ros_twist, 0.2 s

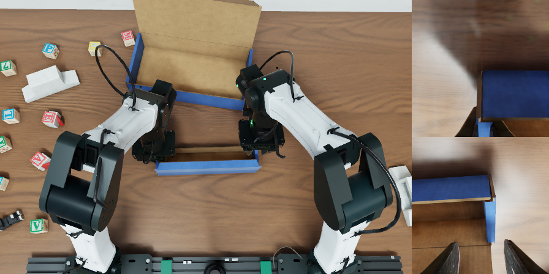R 283 -105 76, -24 1 -97, 2 -100 -1, 36. L 271 146 29, -21 -1 -98, 4 -100 0, 8. Camera 40 41 903, 32 -2 -95, 0 -100 2

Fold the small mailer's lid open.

right_twist: {linear: {x: -0.050, y: 0.020, z: 0.041}, angular: {x: 0.37, y: 0.08, z: 0.77}}
right_gripper: {position: 0.050}
left_twist: {linear: {x: 0.000, y: 0.000, z: 0.000}, angular: {x: 0.00, y: 0.00, z: 0.00}}
left_gripper: {position: 0.000}
